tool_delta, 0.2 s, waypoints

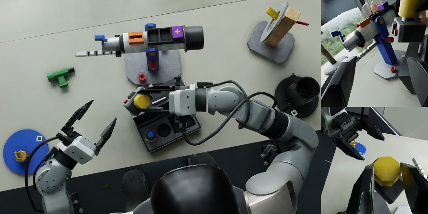R -37 729 162, -99 15 2, -2 -26 96, 29. L -124 756 142, 58 3 81, 73 43 -54, 58. Camera 933, 0 98 20, 100 0 0

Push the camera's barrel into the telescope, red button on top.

R507513522497504490471 L511505506494506511501
